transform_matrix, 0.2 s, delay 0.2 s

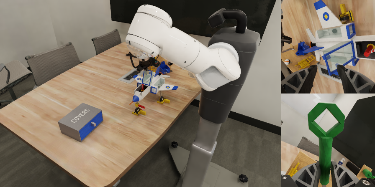R 399 -361 249, 89 -42 15, -43 -75 51, 14. L 376 -20 283, 14 -63 -77, 23 77 -59, 32. Camera -65 823 744, 42 -71 -56, -86 -51 0
right matrix: 0.102 -0.435 0.895 0.399 0.517 -0.745 -0.421 -0.361 0.850 0.505 0.149 0.249; gripper: 0.014
left matrix: -0.962 0.234 0.143 0.376 0.095 0.773 -0.627 -0.020 -0.257 -0.589 -0.766 0.283; gripper: 0.032

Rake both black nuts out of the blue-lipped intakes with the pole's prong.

right matrix: 0.028 -0.428 0.904 0.404 0.625 -0.698 -0.349 -0.311 0.780 0.575 0.248 0.263; gripper: 0.000
left matrix: -0.984 0.100 0.146 0.375 -0.016 0.773 -0.635 -0.026 -0.176 -0.627 -0.759 0.291; gripper: 0.033
